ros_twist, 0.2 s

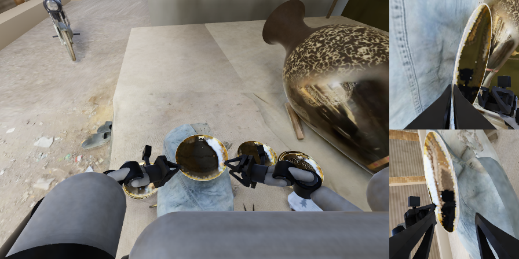R 403 -66 344, 48 76 -44, -16 -42 -89, 51. L 410 125 335, 52 -71 -48, 18 -46 87, 2. Base. Camera 62 61 901, 69 0 -72, 0 -100 0

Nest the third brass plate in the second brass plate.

right_twist: {linear: {x: 0.003, y: 0.044, z: -0.017}, angular: {x: -0.03, y: 0.05, z: 0.04}}
right_gripper: {position: 0.052}
left_twist: {linear: {x: 0.015, y: -0.040, z: 0.001}, angular: {x: -0.03, y: -0.01, z: -0.01}}
left_gripper: {position: 0.000}
cmd_vel: {linear: {x: 0.000, y: 0.000}, angular: {z: 0.00}}
